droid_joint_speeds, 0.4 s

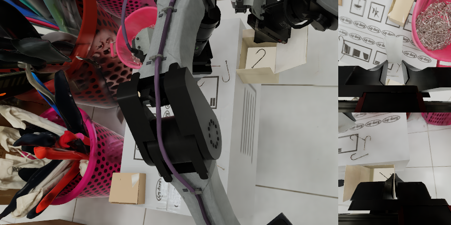R joints 4 114 33 41 -36 -18, 366 -105 -28, 59 62 -51, 67 -73 -12, 2. L joints -35 134 110 -77 -41 -102, 386 51 49, 25 62 -74, 90 -44 -6, 42. Camera 0 5 697, 46 20 -86, -55 -70 -46

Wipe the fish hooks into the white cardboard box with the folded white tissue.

[-0.08, -0.07, -0.11, 0.00, -0.07, -0.06, 1.00, 0.03, 0.07, 0.04, 0.00, -0.06, -0.01, 1.00]
